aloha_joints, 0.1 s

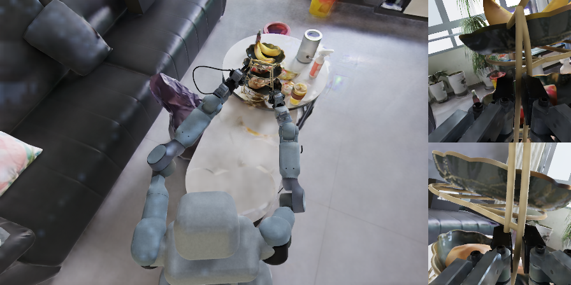R joints -23 62 23 62 13 10 -18, 819 -361 226, 95 20 24, 12 -94 32, 8. L joints -18 -92 40 -39 -52 -5 5, 829 -236 350, 71 -69 14, -64 -71 -28, 7. Camera -83 -26 1213, 48 -1 -87, -5 -100 -2
[-0.320, -1.599, 0.704, -0.682, -0.910, -0.085, 0.081, 0.07, -0.401, 1.081, 0.403, 1.078, 0.221, 0.169, -0.314, 0.08]

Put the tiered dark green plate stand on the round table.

[-0.325, -1.597, 0.745, -0.670, -0.933, -0.103, 0.074, 0.00, -0.400, 1.088, 0.404, 1.059, 0.222, 0.186, -0.313, 0.00]
